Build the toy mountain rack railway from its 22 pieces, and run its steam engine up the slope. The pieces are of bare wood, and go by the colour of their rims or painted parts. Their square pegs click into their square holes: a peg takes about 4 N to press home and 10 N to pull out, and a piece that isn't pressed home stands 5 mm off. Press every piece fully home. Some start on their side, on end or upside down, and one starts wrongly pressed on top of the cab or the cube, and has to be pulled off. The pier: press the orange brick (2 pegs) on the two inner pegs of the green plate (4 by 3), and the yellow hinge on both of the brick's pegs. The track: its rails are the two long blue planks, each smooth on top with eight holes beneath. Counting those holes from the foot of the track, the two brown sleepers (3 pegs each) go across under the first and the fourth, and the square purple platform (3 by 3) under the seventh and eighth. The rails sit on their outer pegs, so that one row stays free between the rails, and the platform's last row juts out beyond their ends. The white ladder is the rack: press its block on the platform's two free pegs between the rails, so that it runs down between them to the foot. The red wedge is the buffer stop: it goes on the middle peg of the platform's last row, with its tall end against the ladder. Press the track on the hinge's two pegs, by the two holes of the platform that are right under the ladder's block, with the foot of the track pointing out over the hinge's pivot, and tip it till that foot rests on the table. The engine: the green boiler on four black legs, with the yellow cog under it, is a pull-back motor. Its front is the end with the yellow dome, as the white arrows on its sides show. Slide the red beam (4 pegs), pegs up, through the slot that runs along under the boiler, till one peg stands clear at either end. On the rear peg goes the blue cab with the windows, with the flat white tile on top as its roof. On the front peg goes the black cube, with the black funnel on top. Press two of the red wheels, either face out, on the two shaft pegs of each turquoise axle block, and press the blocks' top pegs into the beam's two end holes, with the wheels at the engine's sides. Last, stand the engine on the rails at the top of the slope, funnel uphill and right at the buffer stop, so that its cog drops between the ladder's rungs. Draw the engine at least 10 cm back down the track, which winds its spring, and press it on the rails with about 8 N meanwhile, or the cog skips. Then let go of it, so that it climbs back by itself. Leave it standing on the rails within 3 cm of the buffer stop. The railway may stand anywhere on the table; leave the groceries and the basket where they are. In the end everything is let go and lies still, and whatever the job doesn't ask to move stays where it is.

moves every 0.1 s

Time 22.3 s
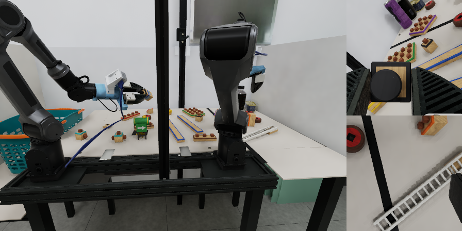C518 R569532425523583551597482486096 L470533430582513556537562431030

hold
hold
hold
hold
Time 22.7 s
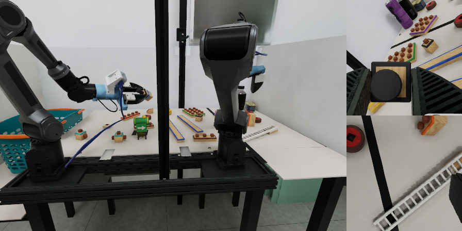C518 R569532425523583551597482486096 L470533431582513556538561431030

hold
R492499503501493498460
R484498505502485495460
R479498506503480492467
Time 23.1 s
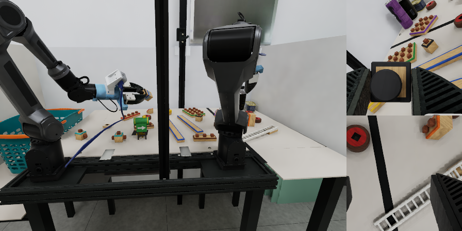C518 R567532425521582553598479494059 L469533431582513556538561431030

R477498507503478492486
R475498507504477492495
R475498507503477492500
R473497507503477493500
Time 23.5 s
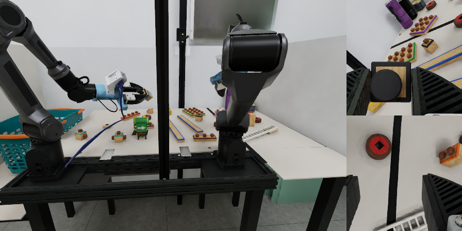C518 R559531427514579560595472516050 L469533431582513556538561431031

R473497507503477493500
R473497507503477493500
R472498507503477493500
R470498507503477494500
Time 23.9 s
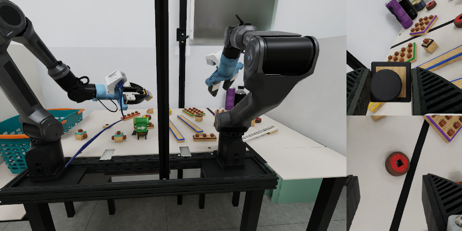C518 R549530429501576565584464541050 L469533431582513556538561431031

R470498507502477494500
R469497506502477494500
R468498506501476494500
R466498507501476494500
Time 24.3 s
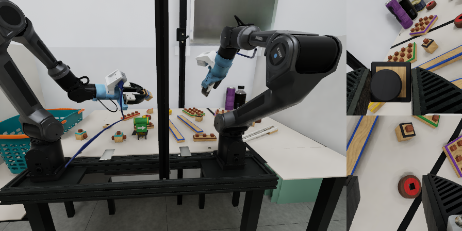C518 R539530430489576564567458561050 L469533431582513556538561431031

R464496507501476495500
R461494507501477496500
R460493507501477496500
R459493506502477495500
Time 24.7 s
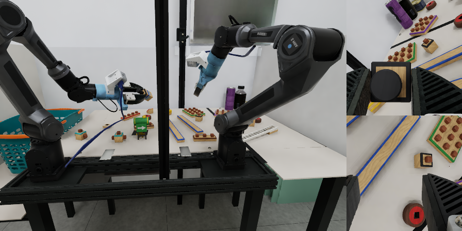C518 R527530432476577559546455577050 L469533431582513556538561431031

R458493506502477495500
R457493505502477495500
R457493505503477494500
R455493504504476494500
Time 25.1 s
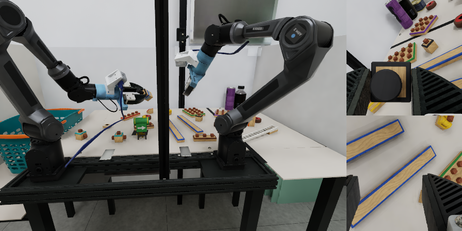C518 R513529432466578552521452585050 L469533431582513556538561431031

R454493504504477494500
R454493503505477494500
R453493502505477495500
R468494502504485497500
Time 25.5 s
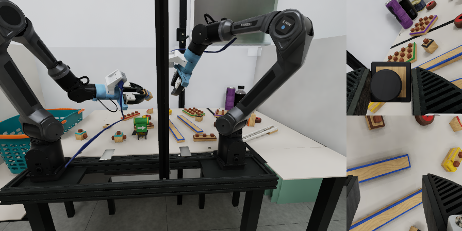C518 R499529433460580545495449586050 L469533431582513556538561431031

R467495500505485497500
R465494499505484497500
R470495500505486498500
R473495501506487498500
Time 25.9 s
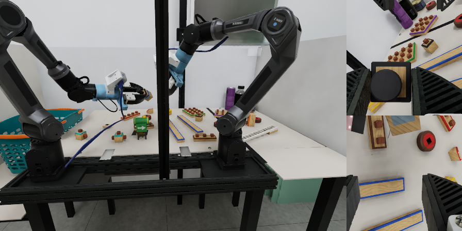C518 R490529432456580541479446581050 L469533431582513556538561431031

R474495500506488498500
R475494499506488498500
R479495500505490498500
R483497502504492499500
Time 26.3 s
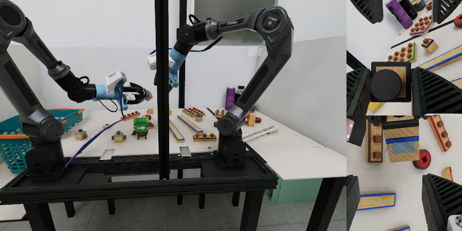C518 R484529432453579540468443575050 L469533431582513556538561431031

R485499503503495500500
R486499503503496500500
R487499502502496500500
R488500502502496500500
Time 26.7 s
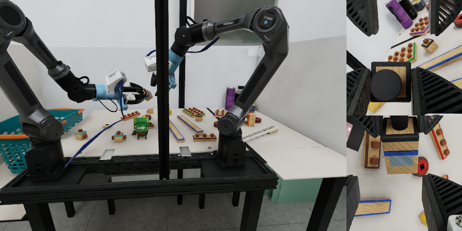C518 R481530432452579539464442573050 L469533431582513556538561431031

R488500503502496500500
R489499502502497501500
R491498502
R494497501
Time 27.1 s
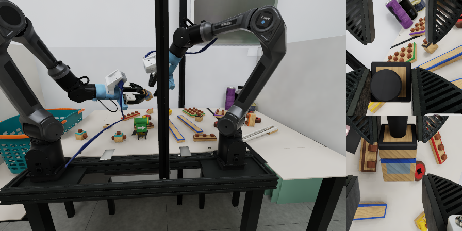C518 R479530432451578539462441571050 L469533431582513556538561431031

R495497501
R495498501
R496498500
R496497500
R497497501
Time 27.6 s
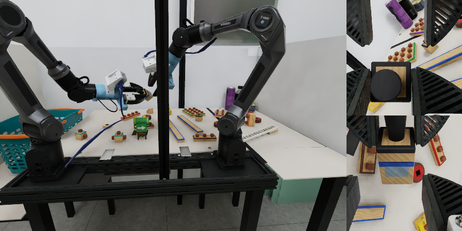C518 R478530432451578539461440570050 L469533431582513556538561431031

R498498501
hold
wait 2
R496505502
R492508504
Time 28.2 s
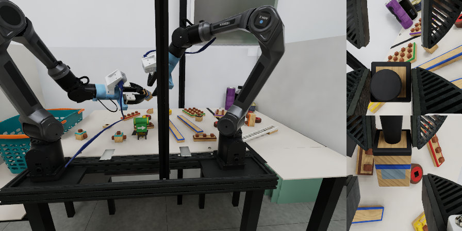C518 R477530433450578539461440570050 L469533431582513556538561431031

R492508504
R494509504
R496509504
R497510504
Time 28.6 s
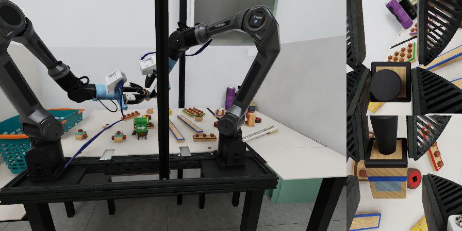C518 R474532434450577539462440570050 L469533431582513556538561431031

R498511504500501500500
R499512503
R500513503
R501511502
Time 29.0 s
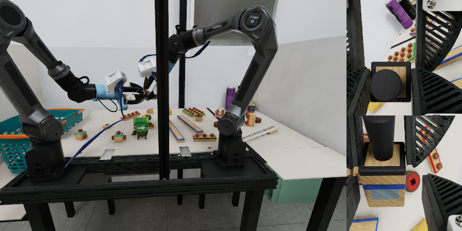C518 R473534435449576540462439569050 L469533431582513556538561431031

R503509501
R504507500
R504507500
R504507499
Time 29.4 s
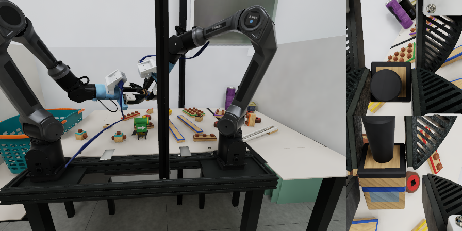C518 R472534436449576540462439569050 L469533431582513556538561431031

R504507499
R503505500
R502503500
hold
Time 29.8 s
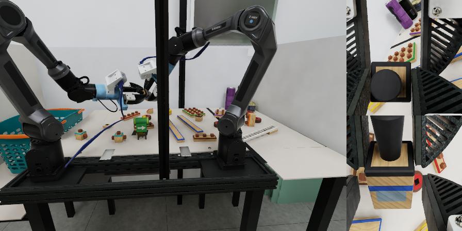C518 R473536435450577539462439570050 L469533431582513556538561431031

hold
R500500500500501500460
R500499500500501500460
R500499500500500500464
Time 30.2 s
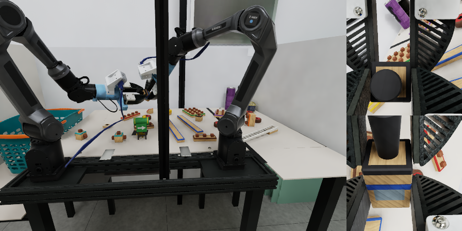C518 R473536436450577540463439570031 L470533430582513556538561430031

R501500500500500500470
R501500500500500500470
R500500499500500499470
hold
hold
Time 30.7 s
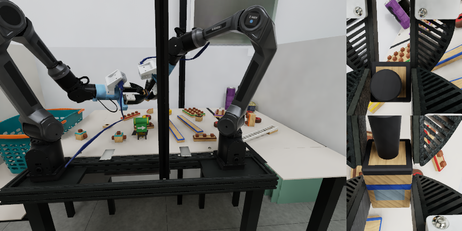C518 R473536436450577540463439570031 L470533430582513556538561430031

hold
hold
L498497497502499500490
L497494493503498499490
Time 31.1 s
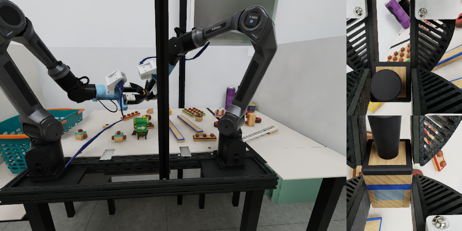C518 R473536435450577540462439570031 L469533430582513556538561431031

L494494492501498501490
L493493491498498503490
R503502502 L493492491496502502490
R505504503 L493492491496505499490
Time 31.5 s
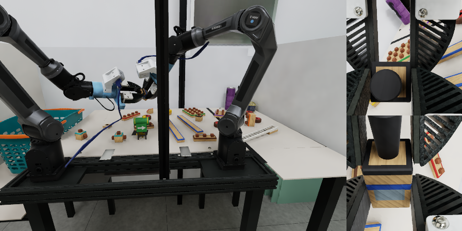C518 R471535434448576538463439570031 L467532428581516557538560430031

R507504505 L494491489501505496490
R509505507 L494491487505503495490
R510505508501501497490 L497491488505499496490
R512506509501502496490 L500492489505497498490
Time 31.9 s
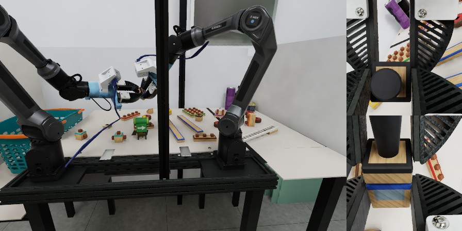C518 R469534432446575537463439570031 L466531427582513555537561430031

R514507511501502496490 L500492491501497501490
R514507512501503496490 L500491491497499502490
R515508512501503496490 L498492492496503500490
R512507509502502496490 L496494494497505498490
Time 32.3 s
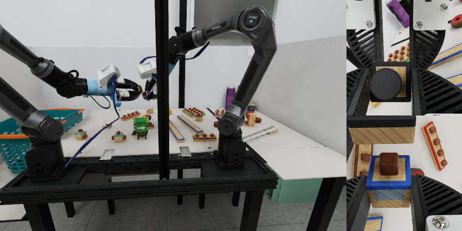C518 R474536436451578540463440571031 L465528424581515557538560430031

L495498496501504497490
R494497496 L497497495504503496490
R493497496 L499498494503501499490
R494497497 L500499493500499502490
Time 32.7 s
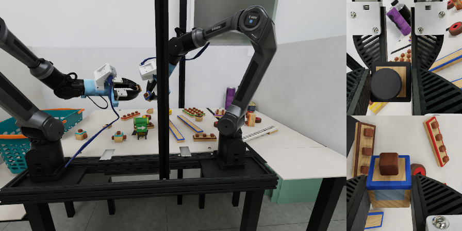C518 R475537436452578540462440570031 L464527423583511554538561430031

R495497498 L499500496
R496497499 L499501499
R497498499 L499502500
R498499499
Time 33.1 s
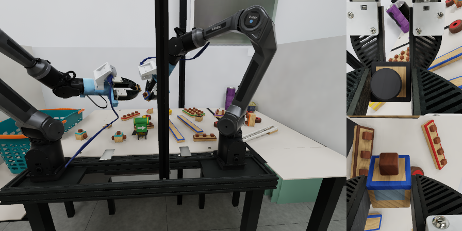C518 R474536436451577540462439570031 L464527422582512555538561430031

hold
hold
hold
hold
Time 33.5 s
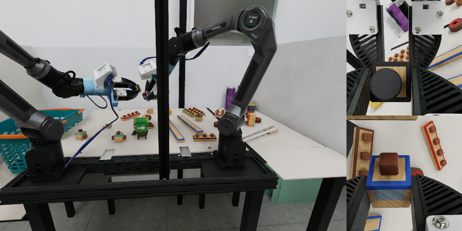C518 R473536436451577540462439570031 L464527422582513556538561430031

hold
hold
L491498504500493501490
L483497508499486503490
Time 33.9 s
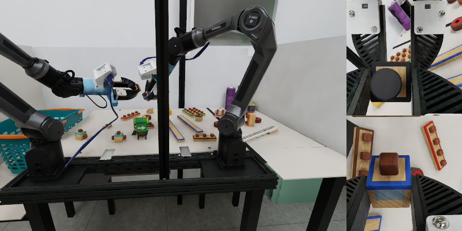C518 R473536436451577540462439570031 L463526422580513559540562432031

L474499511496480503490
L468503512492478502490
R494502501501503506490 L465504512490478501490
R489505502502507512490 L464503511489479500490
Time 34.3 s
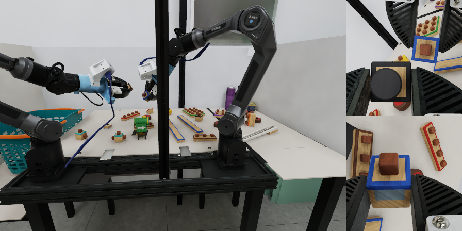C518 R472537436449576541466438571031 L453526426564520575553558439031

R480512503500509517490 L464500510488480498490
R474517506499509519490 L465498509487481497490
R470522507496506518490 L467498507487482496490
R468527506492505517490 L468498505487484496490
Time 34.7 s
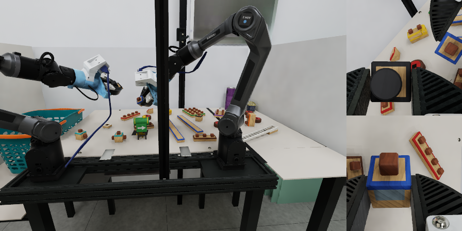C518 R465544437440566545485435575031 L441526428547529584568548445031

R475521504493502512490 L476499503490488497490
R474520504492502513490 L478499502489489497490
R471521506490502514490 L477498501489489497490
R477517506491502512490 L481497501491492498490
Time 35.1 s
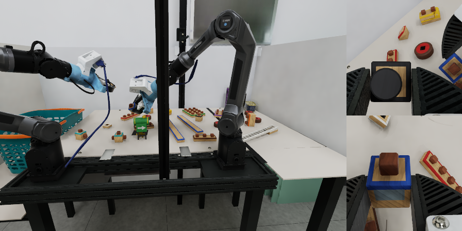C518 R455552438432561540497442582031 L434525428536537585578538450031

R477519504489501511490 L480498500489491498490
R474521504488500512490 L478498500487489498490
R471523504485500514490 L476498499485487497490
R470520505484500514490 L475499499484486497490
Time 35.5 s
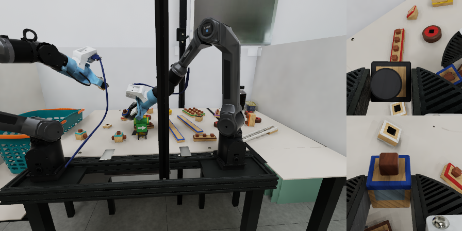C518 R448559438425557533504454589031 L428524427529547584585529455031

R473521505483499513490 L476501499484486496490
R477524504483498511490 L477502498483486496490
R484530504483498508490 L479502497483486496490
R489534504484498506490 L480501497483487495490
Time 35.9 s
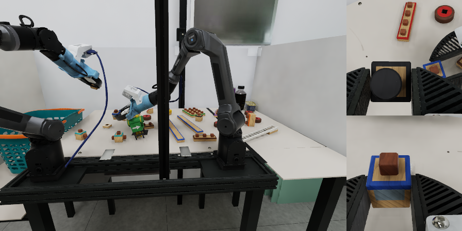C518 R435561438412543521512479597031 L420524426517562576593515467031

R494536504484498504490 L480501497483486494490
R498537505484497503490 L482501497483487494490
R501543504487497500490 L482501496484487494490
R502547502490496497490 L481501495486487494490
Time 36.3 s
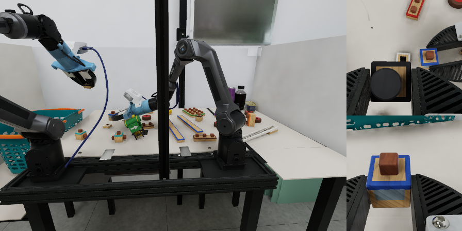C518 R430563440406533512513501599031 L414523424511574566598502481031

R506545500496497494490 L486501496491490495490
R510543499501497490490 L487501497496492498490
R511535499503498490490 L486500497499493500490
R506515501502499495490 L486499497501493500490
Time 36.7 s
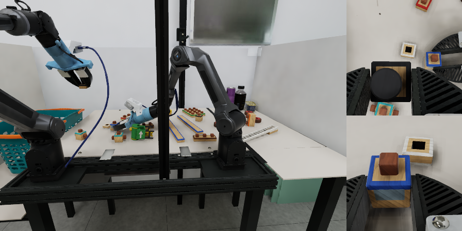C518 R432575438408539508510504599031 L411523423508577563599498489031

R504505503502500498490 L486498497502494501490
R503505503 L488499497501495501490
R503505503 L489500497501496501490
R504505503 L489501497501496501490
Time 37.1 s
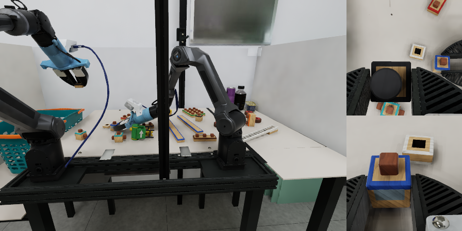C518 R432575438409540508510504599031 L406522422504576565600498497031

R503505503 L490501497501496502490
R503505503 L493502497
R503504503 L495502498
R502503502 L496502499
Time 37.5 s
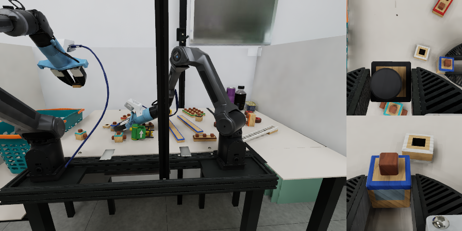C518 R432576438409540508510502599031 L405522421502575566600498500031

R502503502 L496502500
R502503502 L496502500
R502503502 L496502500
R502502502 L497502500
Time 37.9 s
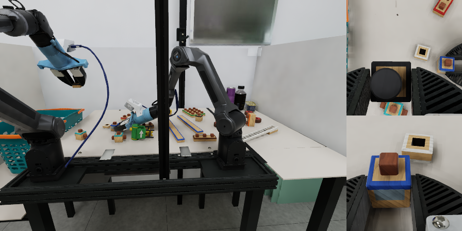C518 R432576438409540508510502600031 L405522421501575566600498500031

R502502502 L498502500
R502502501 L498501500
R501502500
R501502500
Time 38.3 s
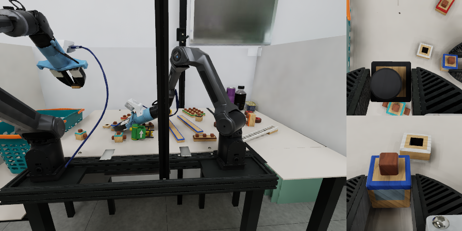C518 R432576439409540508510502599031 L404523421501576565600499500031

R501502500
R501502500
R501502500
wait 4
R501501500500500500514
R501501500500500500509
R500501500500500500507
